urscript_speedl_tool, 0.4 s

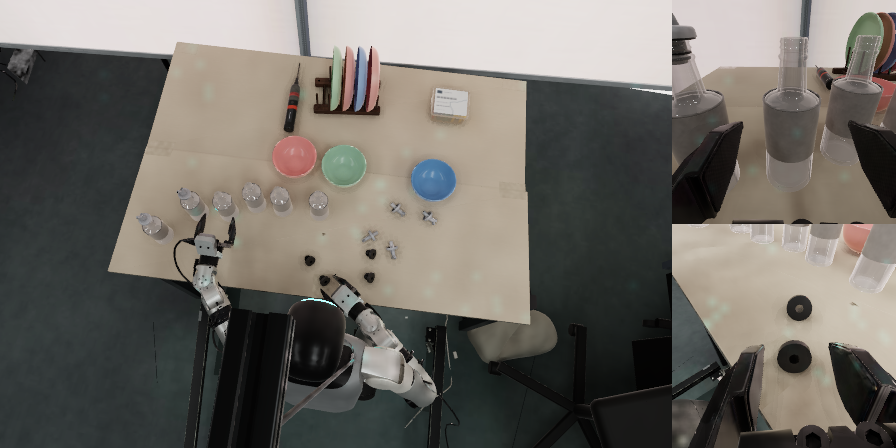R -16 1320 231, -66 33 67, 70 -6 71, 44. L -314 1266 400, 16 1 99, 99 -1 -16, 72. Camera 1367, 0 96 29, 100 0 0

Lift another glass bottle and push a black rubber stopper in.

speedl(in_tool([-0.009, 0.000, 0.010, -0.03, -0.03, 0.05]), a=5) # right
rq_move(117) # right
speedl(in_tool([-0.001, -0.002, 0.015, 0.00, 0.00, 0.00]), a=5) # left
rq_move(30) # left
